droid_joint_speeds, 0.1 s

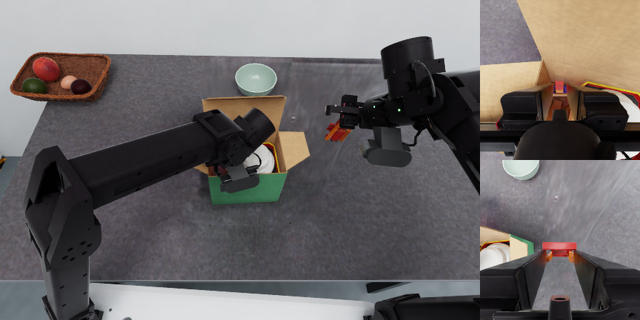R joints 12 84 91 -61 2 -166, 368 -228 273, 55 11 -82, 2 -99 -12, 34. L joints -46 114 94 -51 -33 119, 376 47 134, 56 18 -81, 32 -95 2, 21. Camera -18 5 717, 53 -1 -85, 2 -100 3

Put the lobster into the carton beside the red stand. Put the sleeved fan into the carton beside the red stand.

[0.00, 0.00, 0.00, 0.00, 0.00, 0.00, 1.00, -0.02, -0.04, 0.38, -0.50, 0.00, 0.00, 0.77]
